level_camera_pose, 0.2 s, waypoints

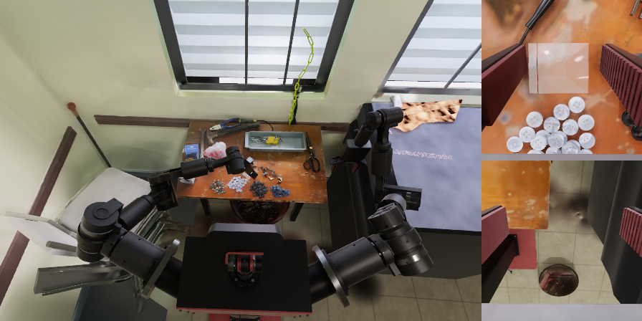R 456 1091 604, 0 100 -2, 100 0 -2, 86. L 30 1258 688, 21 95 23, 73 0 -69, 61. Camera 1271, -1 85 52, 100 1 0
R614773401500600498600500498086 L508814422521595523573500431061

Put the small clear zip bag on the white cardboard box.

L508814422521595523573501431057
